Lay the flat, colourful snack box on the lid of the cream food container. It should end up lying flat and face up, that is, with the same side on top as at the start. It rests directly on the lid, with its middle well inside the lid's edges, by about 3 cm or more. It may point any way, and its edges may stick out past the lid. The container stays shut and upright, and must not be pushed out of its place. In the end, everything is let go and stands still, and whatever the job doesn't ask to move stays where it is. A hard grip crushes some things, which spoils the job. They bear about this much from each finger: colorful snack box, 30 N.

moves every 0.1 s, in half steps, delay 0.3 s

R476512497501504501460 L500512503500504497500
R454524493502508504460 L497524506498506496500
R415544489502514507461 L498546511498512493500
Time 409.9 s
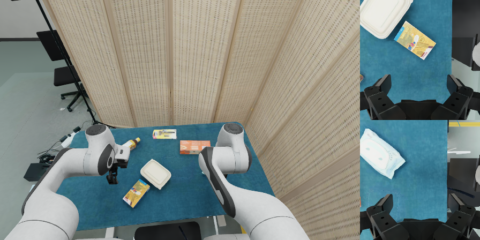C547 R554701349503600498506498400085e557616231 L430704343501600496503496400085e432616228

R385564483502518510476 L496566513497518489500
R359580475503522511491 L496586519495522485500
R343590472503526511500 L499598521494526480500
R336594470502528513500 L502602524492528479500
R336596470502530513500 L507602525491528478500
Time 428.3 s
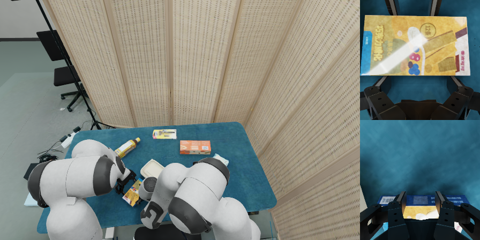C547 R452770340475596516446500416045e518623295 L430773353529593478445498417085e430618302

R457516526 L545506479500500494500
R457516526 L545506479498500493500
R457516526 L545506479498500493500
R457516526 L545504479498500493500
R457516526 L545504479498500493500
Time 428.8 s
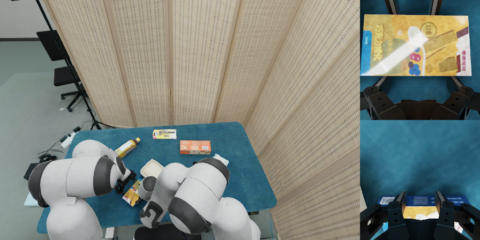C547 R452770340476596515446500416045e518623295 L430774353528594479445498417085e431618302

R457516526 L545504479498500493500
R457516526 L545504479498500493500
R465516520 L536504485498500493500
R474516516 L529504489498500493500
R479516511 L522504494498500493500
R481516512 L522504494498500493500
R485516508 L518504498498500493500
R490516505 L513504501498500493500
R494516503 L507504504498500493500
R500516500 L504504507498500493500
R503516497 L502504510498500493500
R501516499 L502504510498500493500
R501516499 L502504510498500493500
R500514497 L500504508500500494500
R499514499 L500506508
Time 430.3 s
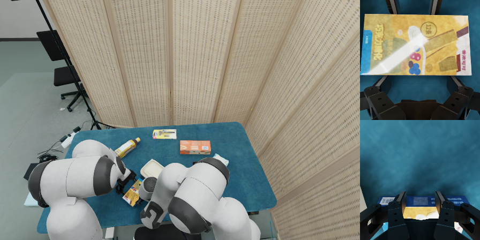C547 R452770340475596516446500416045e518624296 L430773353529594479445498417085e431618302

R499514499 L500506508
R499514499 L500506508
R500514497 L502506507
R500512497 L502508507
R501508499 L503508506
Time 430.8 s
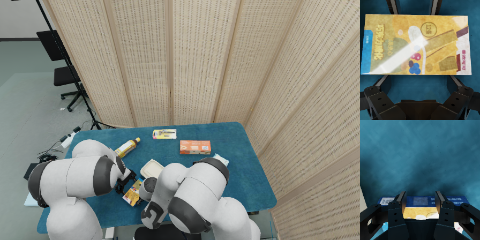C547 R452771340475595517446500416045e518624296 L430773354529593479445498417085e430619302

L504508504
L504506501
L504502501
hold
hold
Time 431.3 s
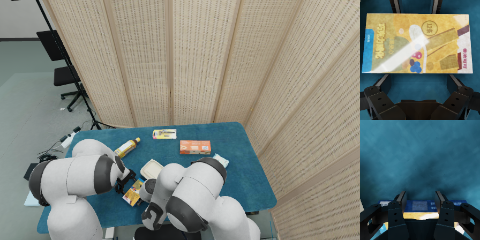C547 R452772340474595517446500416045e517625297 L430774354531593479445499417085e430619303

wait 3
R490496507 L508498494
R481496512 L517498488
R472492518 L525498482
R465492522 L530498476
R457488526 L536498470
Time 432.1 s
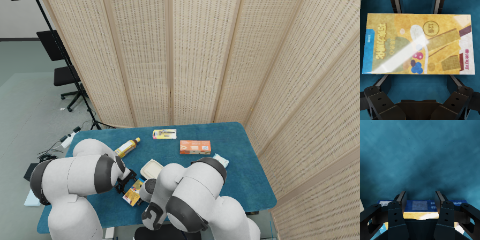C547 R452772340474595517446500416045e517625297 L431774355531593479445499417085e430619304

R451484529 L541496465
R450480527 L541494465
R451476529 L541494465
R450470527503500506500 L541488462
R450464524504500507500 L540480460
